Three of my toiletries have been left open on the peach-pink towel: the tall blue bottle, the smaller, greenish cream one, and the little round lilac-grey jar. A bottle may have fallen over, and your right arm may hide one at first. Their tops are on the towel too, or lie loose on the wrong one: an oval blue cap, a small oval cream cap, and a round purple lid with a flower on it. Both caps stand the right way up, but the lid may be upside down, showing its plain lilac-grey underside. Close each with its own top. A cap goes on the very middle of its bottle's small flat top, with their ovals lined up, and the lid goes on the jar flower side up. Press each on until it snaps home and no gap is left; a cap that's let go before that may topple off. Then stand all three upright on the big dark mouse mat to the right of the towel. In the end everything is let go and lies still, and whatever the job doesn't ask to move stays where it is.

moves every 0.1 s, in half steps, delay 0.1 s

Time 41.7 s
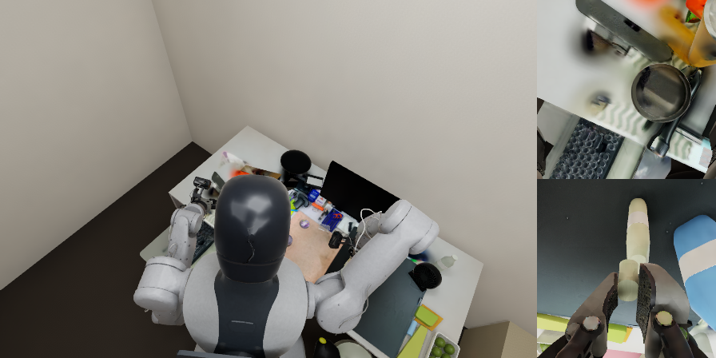C556 R599794351498600498546503589014e591656324 L441775416519559579597503474121e419771294

R515490504503496500490e508498487
R516492506e510498486
R513492505503496500490
R512492506
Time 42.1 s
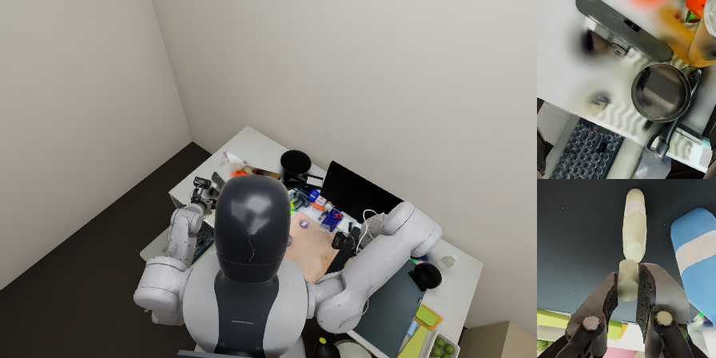C556 R602793350499600498544503590014e592656322 L441775416519559579597503474121e419771294

R506494505
R502496506
R499496506
R499496506
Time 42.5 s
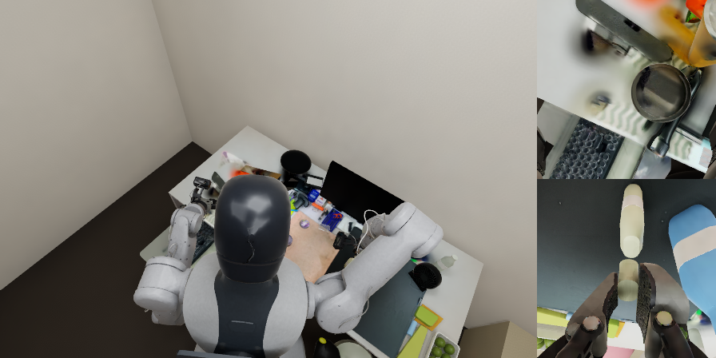C556 R604792350499600498543502590014e592656321 L441775416519559579597503474121e419771294

R499496506
hold
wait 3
R502506499
R502514499
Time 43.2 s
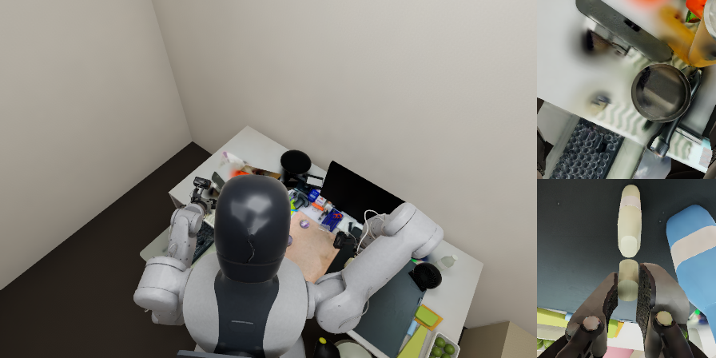C556 R604792351499600499543502590014e592656321 L441775416519559579597503474121e419771294

R503526498499498498490
R503532498
R502522496
R500520497
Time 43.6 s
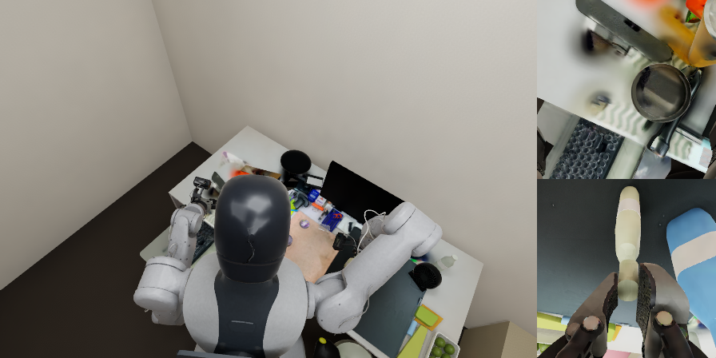C556 R604796351499600499542502591014e594658323 L441775416519559579597503474121e419771294

R500520500
R500516497
R500514497
R499514498
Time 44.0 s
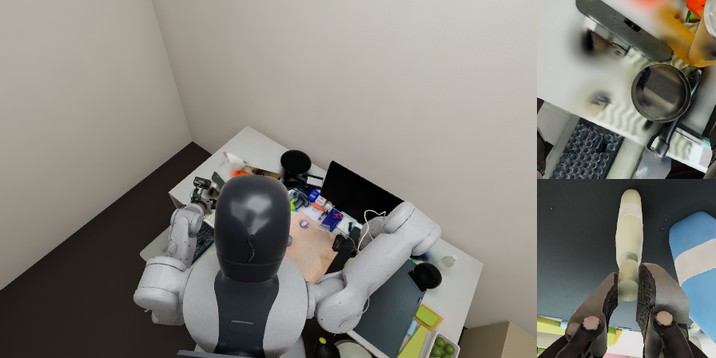C556 R604799351499600498542502591014e595661324 L441775416519559579597503474121e419771294

R499510498
R498512494
R497516492
R496516491
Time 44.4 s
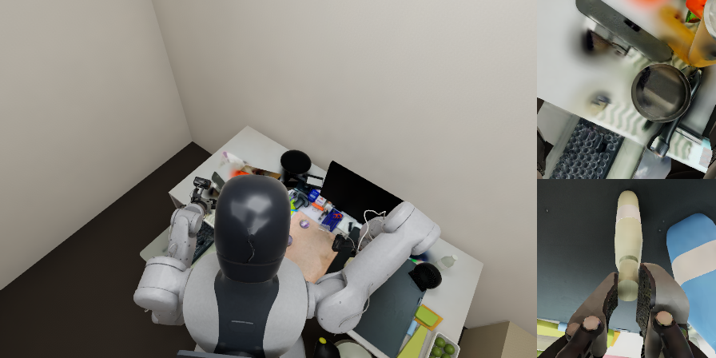C556 R604800351500600499542501591014e595662325 L441775416519559579597503474121e419771294

R498512494
R497510492
R497508492
R497508492
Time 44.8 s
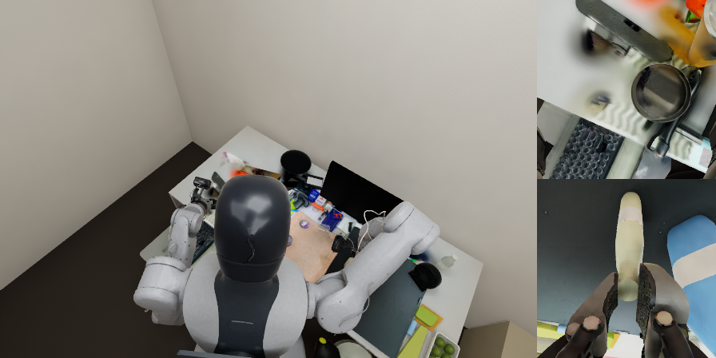C556 R604801351500600499541501591014e596663326 L441775416519559579597503474121e419771294

R497508492
R496506491
R496506491
R496506491
R496506491
R496506491
R496506491
R496506491
R496506491
R496506491
R497504492
R498502494
R499500496
R499498496
R499500496498502501522
R499502496498500501522
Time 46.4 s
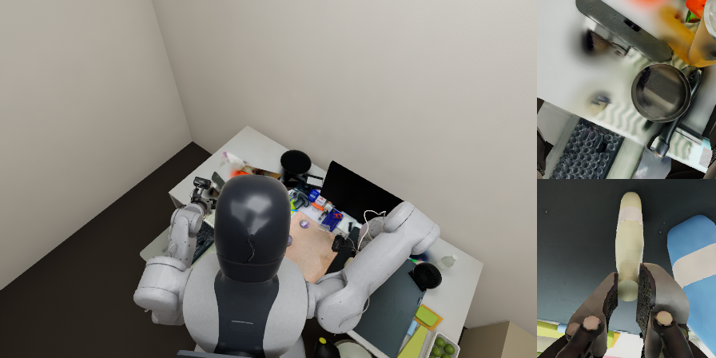C556 R604801351500600499541501591015e596662326 L441775416519559579597503474121e419771294

R499502496498500501518
R502502496
hold
hold
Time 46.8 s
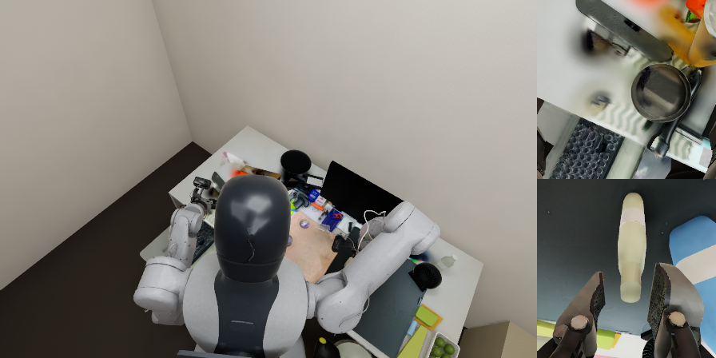C556 R604801351499600498541502591035e595662325 L441775416519559579597503474121e419771294

hold
R497490502
R493478505500496500500
R475474527502486499540
R459478546502476499540
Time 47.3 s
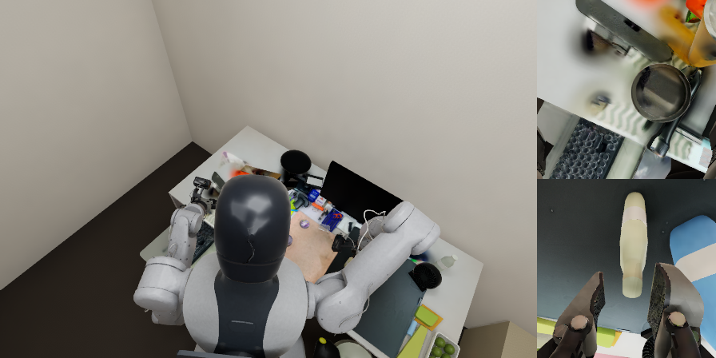C556 R603799351499600498540503592041e594661326 L441775416519559579597503474121e419771294

R450496557502470499528
R452514558502470499509
R453522555500472500500
R453524555500472500500
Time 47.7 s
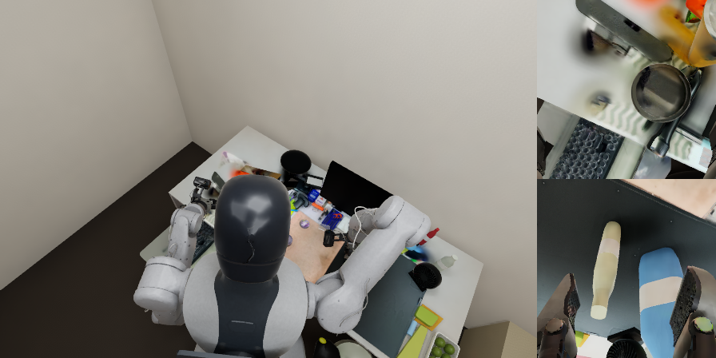C556 R595798360500600499524501597074e590661330 L441775416519559579597503474121e419771294

R453526555500472500500
R450526554500472500500
R468516535500482500500e493522522
R468516535500482500500e495524521
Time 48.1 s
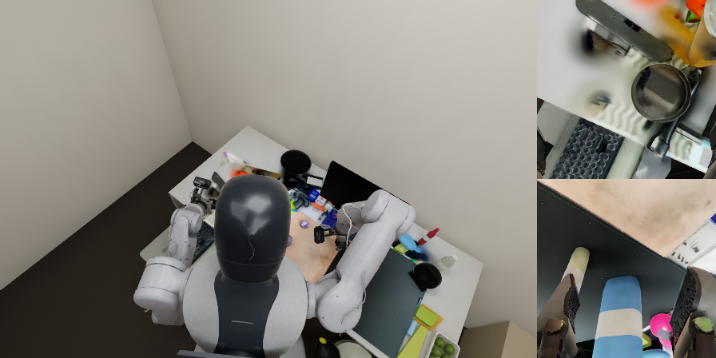C556 R586803372500600499504501600075e586668339 L441775416519559579597503474121e419771294

R463522545500476500500
R451526556501472502500
R468518535500482500500
R468518535500482500500
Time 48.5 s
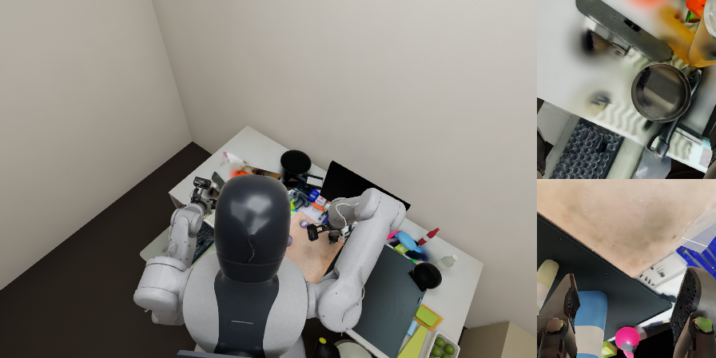C556 R579807379500600499491501600075e583672343 L441775416519559579597503474121e419771294

R460520545500476500500
R450524557501472502500
R468516535500482500500
R468518535502482499500
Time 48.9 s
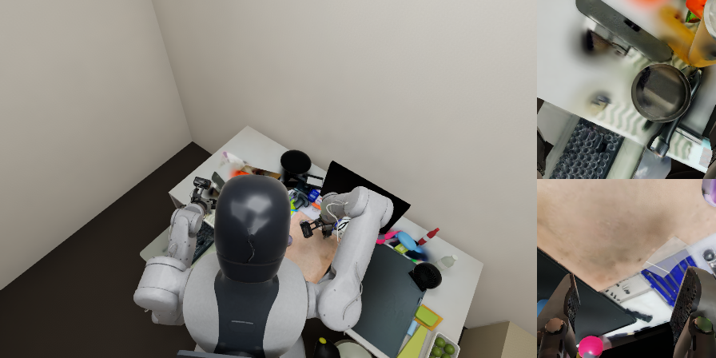C556 R572811388499600499475501597075e578679349 L441775416519559579597503474121e419771294

R460522545502476499500e480536521
R448526555500472500500e476546524
R465516534501484502500
R470514531501486502500
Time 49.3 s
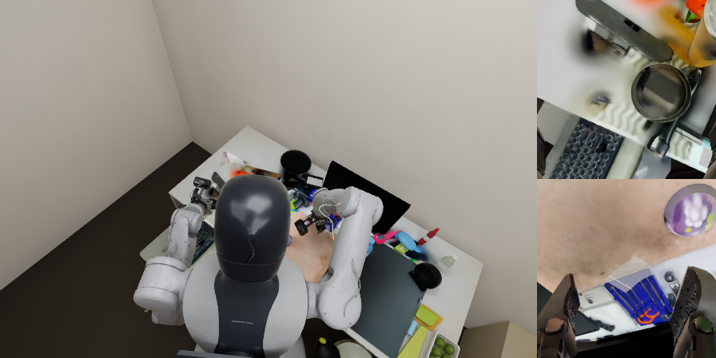C556 R566815396500600499461501592075e574684353 L441775416519559579597503474121e419771294

R471516532500484500500
R468516535500484500500
R472514527500486500500
R479510522500488500500
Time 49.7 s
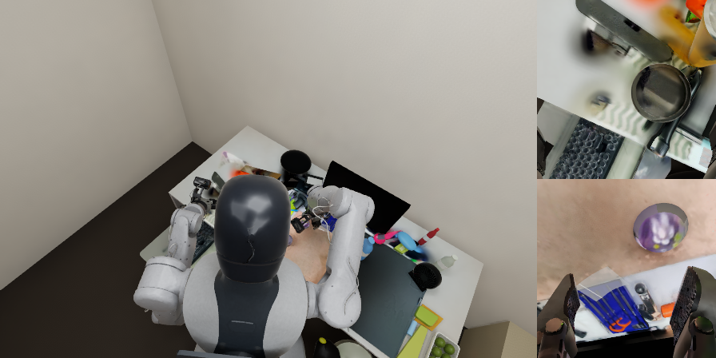C556 R560818402500600499452501588075e569690356 L441775416519559579597503474121e419771294

R481508515500492500500
R485506513500494500500
R485506510500494500500
R486504512501494502500
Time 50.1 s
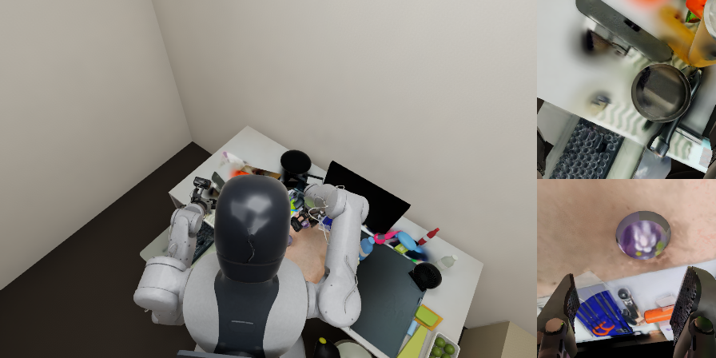C556 R558819405500600499447501585075e567693357 L441775416519559579597503474121e419771294

R486504512501494502500
R486504512502494499500
R487504509500494500500
R491502504
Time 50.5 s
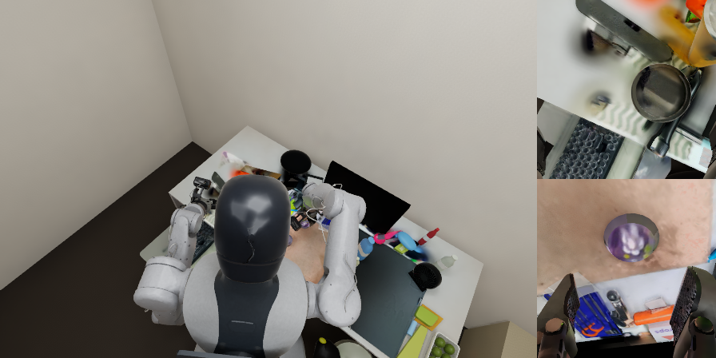C556 R556820407500600499444501583075e565695357 L441775416519559579597503474121e419771294

R497502502
hold
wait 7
R500506500
R500514500
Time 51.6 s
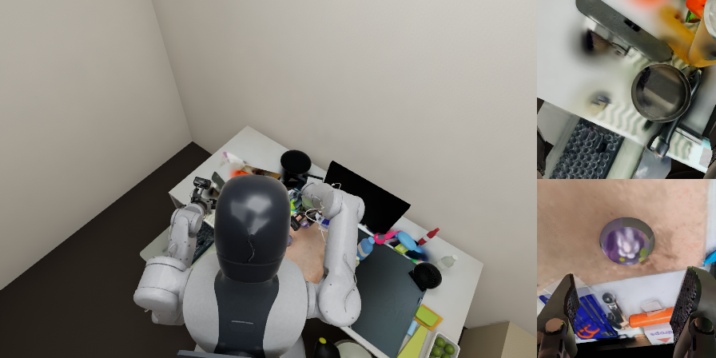C556 R555821408500600499443501582075e565696358 L441775416519559579597503474121e419771294

R500528497
R500532497
R500532497
R503518500
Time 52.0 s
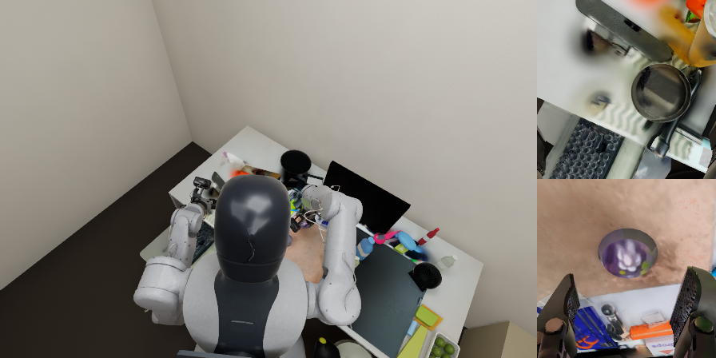C556 R555825407500600499443501582075e564699358 L441775416519559579597503474121e419771294

R503514500
R501514502
R500518500
R502518499
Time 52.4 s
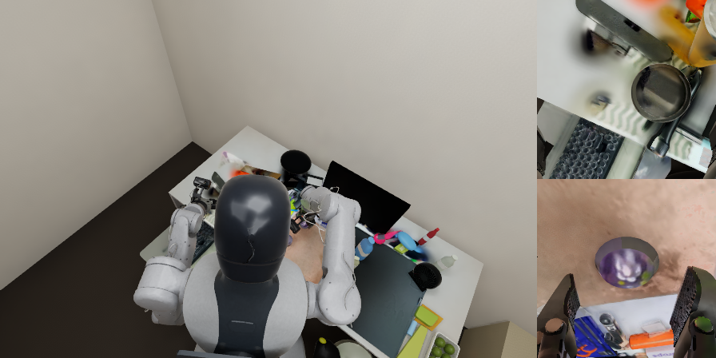C556 R555828408500600499443501582075e564702358 L441775416519559579597503474121e419771294

R502514499
R502512499
R501512502
R503508500500500500460
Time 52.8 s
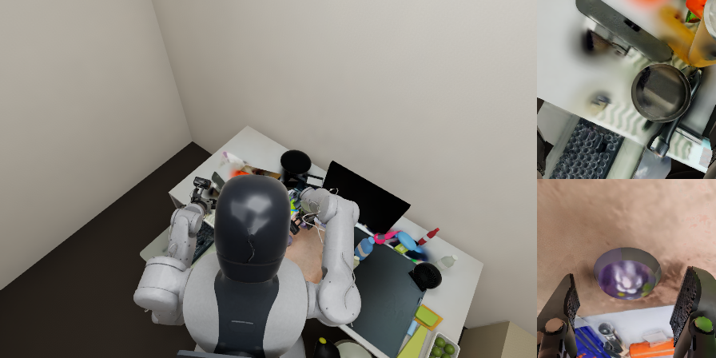C556 R555831407500600499443501582075e563705358 L441775416519559579597503474121e419771294

R503504500500500500460
R503500500502500499460
R500502497500500500460
R500502497500500500460
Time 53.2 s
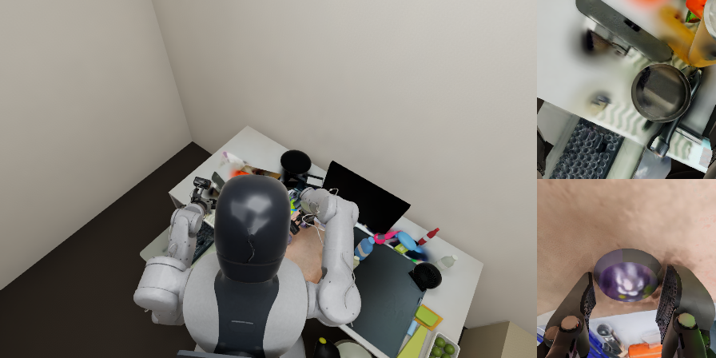C556 R555831408500600499443500582050e563706358 L441775416519559579597503474121e419771294

R500502497500500500460
hold
hold
hold
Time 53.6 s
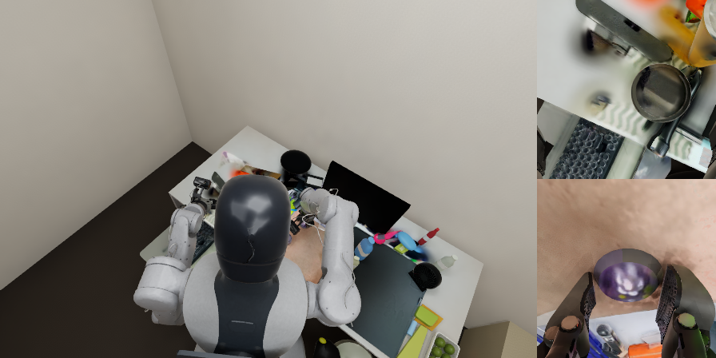C556 R555832408500600500443500582050e563705358 L441775416519559579597503474121e419771294

hold
R500490497
R499480498
R486460488500510500490
R477442482502516499490
R461442469501520502490
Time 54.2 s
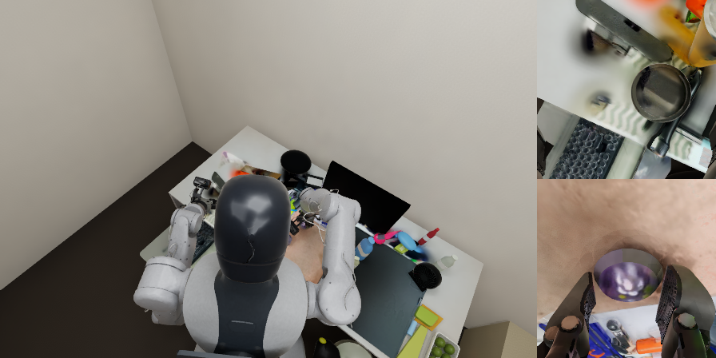C556 R554828405500600499447501585050e564701358 L441775416519559579597503474121e419771294

R455450463503524500490
R455460463503522500490
R452462463501522502490e513464491
R451464461500524500490e515468490
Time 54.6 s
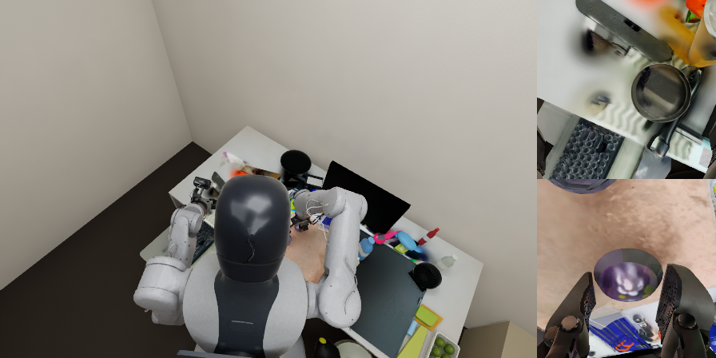C556 R546819397501600499462501592050e565690357 L441775416519559579597503474121e419771294

R451468461501524502490
R455472468503520500490
R467478474503516500490
R472482481501510502490
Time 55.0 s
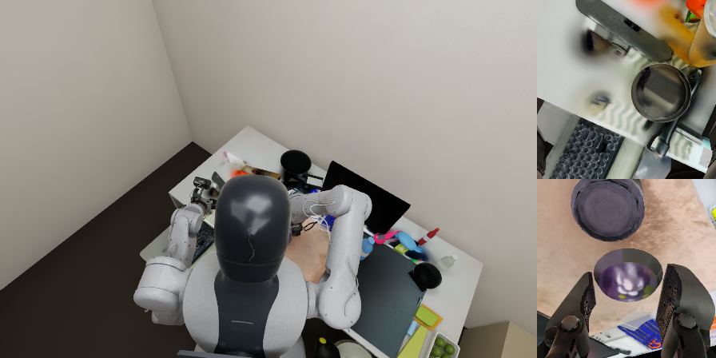C556 R538815388501600499478501598050e566685355 L441775416519559579597503474121e419771294

R477486484500508500490
R479488490503508500490
R484490494503506500490
R488490496502504499490
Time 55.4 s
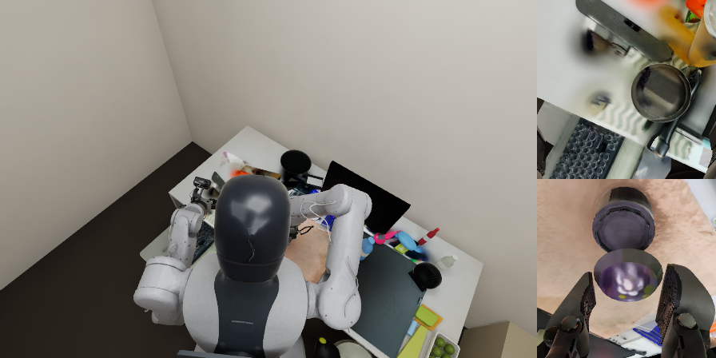C556 R534813384500600499485501599050e566683355 L441775416519559579597503474121e419771294

R489490498502504499490
R485490496501504502490e506498498
R487492495501506502490e508498497
R488492496501506502490
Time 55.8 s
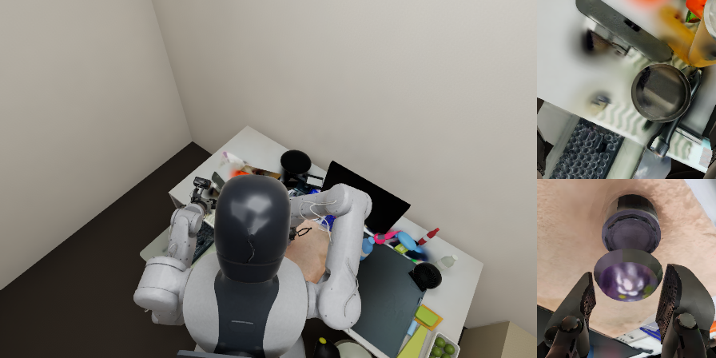C556 R532812383501600500488501599050e565682355 L441775416519559579597503474121e419771294

R493494500
R496496505
R497496507
R497496507
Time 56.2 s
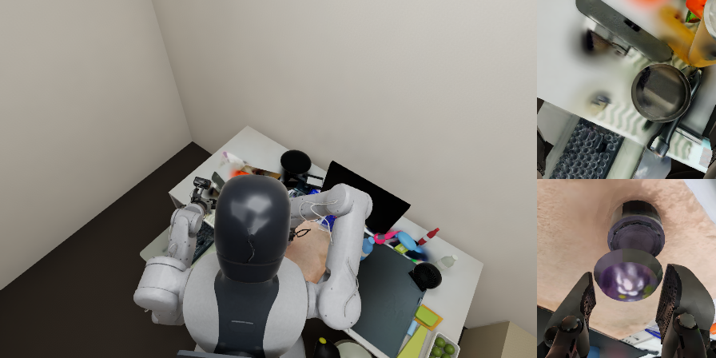C556 R531812381500600499490501599050e566682354 L441775416519559579597503474121e419771294

R497496507
R497496507
R499496506
R499496506
R501498504
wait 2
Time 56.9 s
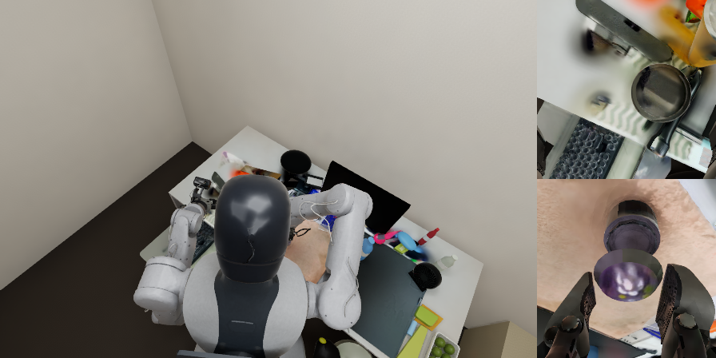C556 R531811382500600500490500599050e566682354 L441775416519559579597503474121e419771294

hold
R498506501
R498514501
R497528500
R497536500
R499528498
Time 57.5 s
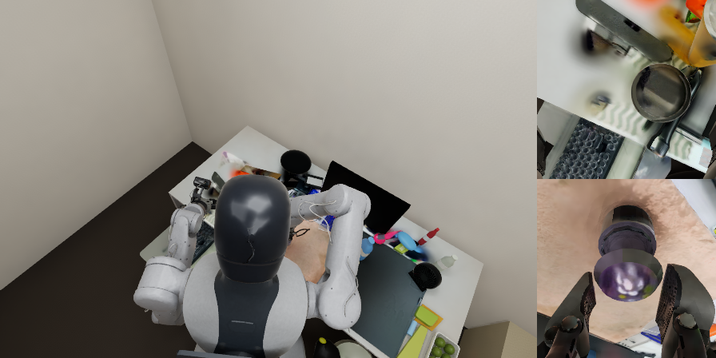C556 R530813383500600500490500599050e565684355 L441775416519559579597503474121e419771294

R500524497
R500522497
R502520496
R502518496
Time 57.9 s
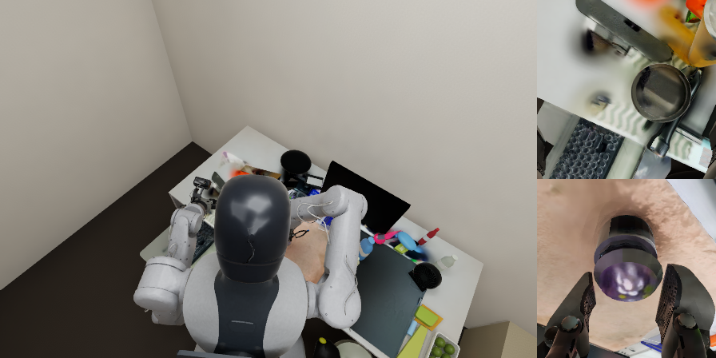C556 R530818383500600500490500599050e564688356 L441775416519559579597503474121e419771294

R500518497
R500514497
R502514496e508516501
R502516496e508516501
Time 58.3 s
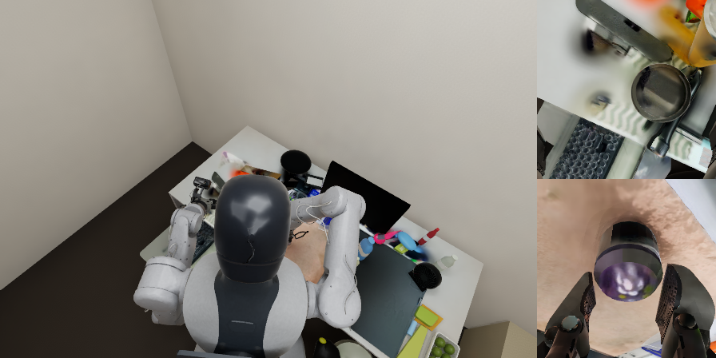C556 R530820383500600500490500599050e564690357 L441775416519559579597503474121e419771294

R501514494
R501512494
R500510493
R501506494
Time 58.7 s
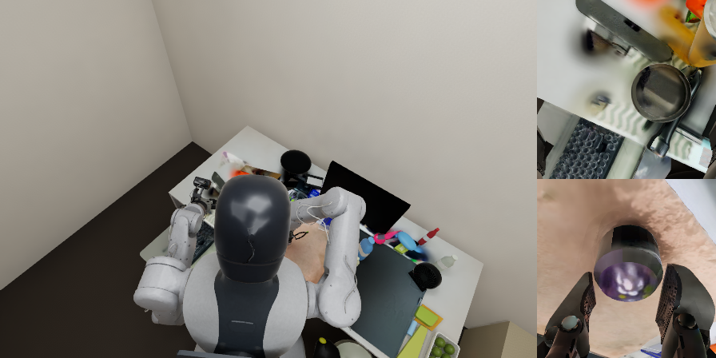C556 R530822384500600500490500599050e564691357 L441775416519559579597503474121e419771294

R501506494
R501506494
R501506494
R501506494
R501506494
R501506494
R501506494
R501506494
R501506494
R501506494
R501506494
R501494494
R501484494
R515470482498506501490
R528460473500512500490
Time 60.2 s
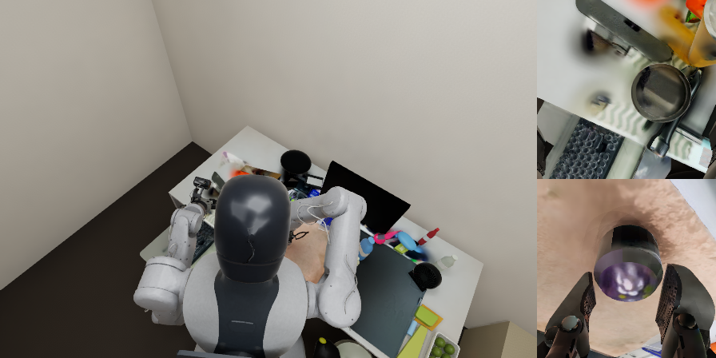C556 R531820383500600500490500600050e566690356 L441775416519559579597503474121e419771294

R544472462500520500490
R556486454500524500490
R558496450497522500490e565492474
R557496448497522500490e567498473
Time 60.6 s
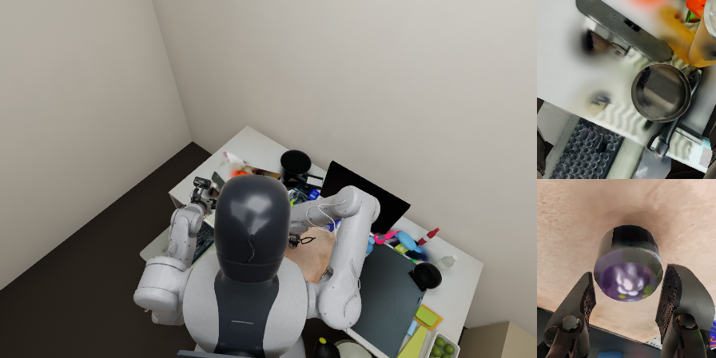C556 R537815377500600501502499600050e572684353 L441775416519559579597503474121e419771294

R554498448500524500490
R557500446500524500490
R537500462498516501490
R538500464498516501490
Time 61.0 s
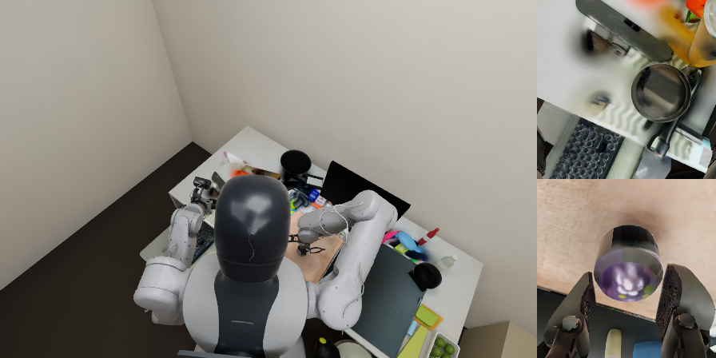C556 R549815366501600500518500598050e585683347 L441775416519559579597503474121e419771294

R546498458500520500490
R559500444498526501490e564502455
R535500463498516501490e548504467
R535500463498516501490
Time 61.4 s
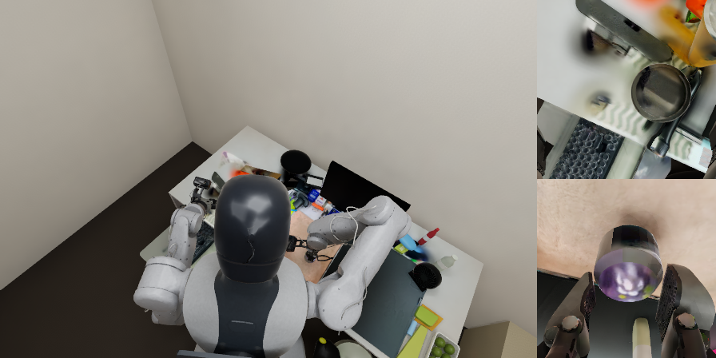C556 R558815359501600500531500595050e593682341 L441775416519559579597503474121e419771294

R545500459500520500490
R557500446498526501490
R534500464498516501490
R535500466500516500490
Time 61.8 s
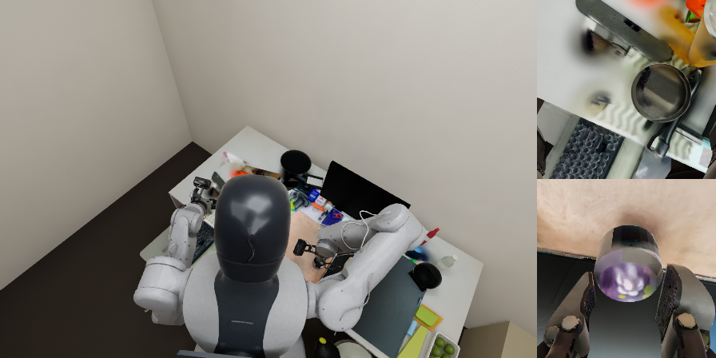C556 R567815351500600500544500590050e601682334 L441775416519559579597503474121e419771294

R546498458500520500490e544500445
R556500444498526501490e551500430
R532500465501518502490
R532500465501516502490
